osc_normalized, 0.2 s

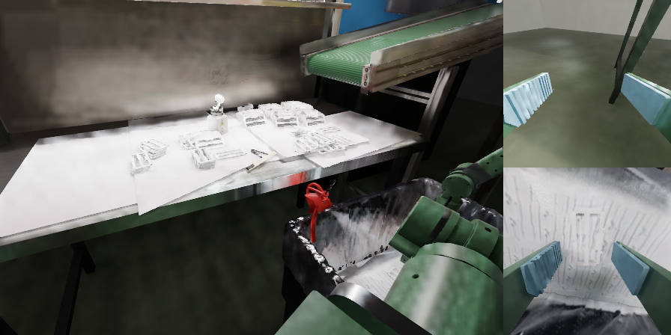R 115 -645 -245, 0 1 -100, -13 -99 -1, 60. L 478 396 -304, 94 -1 -35, 0 -100 3, 86. Base. Head -44 30. Camera 119 -36 329, 62 -60 -50, -70 -72 0

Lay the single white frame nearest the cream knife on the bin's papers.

[-0.014, -0.001, 0.243, 0.001, 0.011, -0.004, -0.39, 0.000, 0.000, 0.000, 0.000, 0.000, 0.000, -1.00, 0.000, 0.000, 0.000, 0.000, 0.000]
